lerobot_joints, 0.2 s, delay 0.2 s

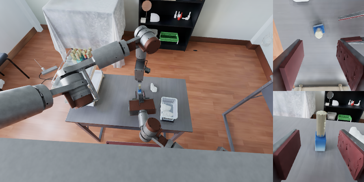R joints 111 -98 -144 -74 -52 50 70, 493 5 75, 95 13 -30, 14 -99 0, 44. L joints -142 -114 149 -49 -33 95 35, 551 8 163, 0 0 -100, -100 8 0, 39. Torso joints 84. Base. Head 3 58. Camera 61 2 790, 53 3 -85, 6 -100 0
{"right_j1.pos": 111.1, "right_j2.pos": -98.2, "right_j3.pos": -143.6, "right_j4.pos": -74.5, "right_j5.pos": -51.6, "right_j6.pos": 49.9, "right_j7.pos": 69.6, "right_grip.pos": 53, "left_j1.pos": -142.0, "left_j2.pos": -114.0, "left_j3.pos": 149.0, "left_j4.pos": -48.9, "left_j5.pos": -33.2, "left_j6.pos": 95.4, "left_j7.pos": 35.1, "left_grip.pos": 46, "t1.pos": 84.0, "forward.pos": 0.0, "left.pos": 0.0, "turn_left.pos": 0.0, "pan.pos": 3.0, "tilt.pos": 58.0}

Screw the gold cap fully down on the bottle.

{"right_j1.pos": 111.0, "right_j2.pos": -98.1, "right_j3.pos": -143.4, "right_j4.pos": -75.2, "right_j5.pos": -51.2, "right_j6.pos": 50.2, "right_j7.pos": 68.8, "right_grip.pos": 52, "left_j1.pos": -142.0, "left_j2.pos": -114.0, "left_j3.pos": 149.0, "left_j4.pos": -49.0, "left_j5.pos": -33.2, "left_j6.pos": 95.6, "left_j7.pos": 35.1, "left_grip.pos": 47, "t1.pos": 84.0, "forward.pos": -0.1, "left.pos": 0.2, "turn_left.pos": 0.0, "pan.pos": 2.9, "tilt.pos": 57.9}
